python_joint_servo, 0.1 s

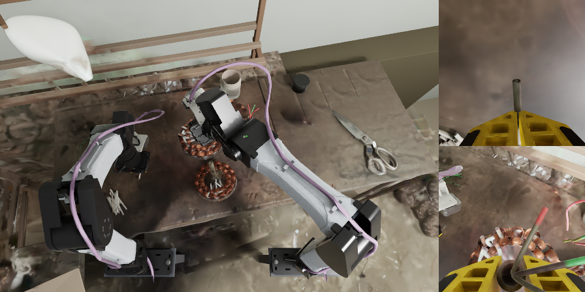R joints 42 96 90 -36 0 0, 355 64 252, 55 48 -68, 66 -75 0, 16. L joints 5 99 64 -57 0 7, 285 274 52, -4 0 -100, -4 -100 0, 1. Camera 19 3 867, 39 0 -92, 0 -100 -1
right.servo_j([0.730, 1.683, 1.562, -0.629, 0.008, 0.007])
right.gripper.move(0.016)
left.servo_j([0.085, 1.733, 1.113, -0.995, 0.000, 0.125])
left.gripper.move(0.001)

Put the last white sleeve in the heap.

right.servo_j([0.749, 1.819, 1.661, -0.480, 0.009, 0.009])
right.gripper.move(0.000)
left.servo_j([0.193, 1.596, 1.002, -0.986, -0.001, 0.074])
left.gripper.move(0.000)
